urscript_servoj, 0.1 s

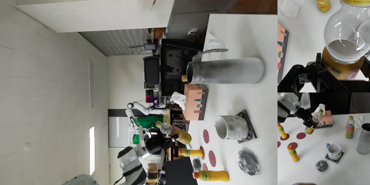R joints -4 15 11 -127 -55 139 -52, 580 -16 249, 25 -49 -84, -96 -25 -13, 64. Camera 102 -614 386, 81 58 7, 5 6 -100
servoj([-0.0704, 0.2617, 0.1925, -2.2191, -0.9680, 2.4220, -0.9085])
rq_move(63)

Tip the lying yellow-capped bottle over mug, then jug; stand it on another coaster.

servoj([0.0473, 0.3186, 0.1963, -2.2118, -1.1396, 2.3345, -0.7304])
rq_move(185)
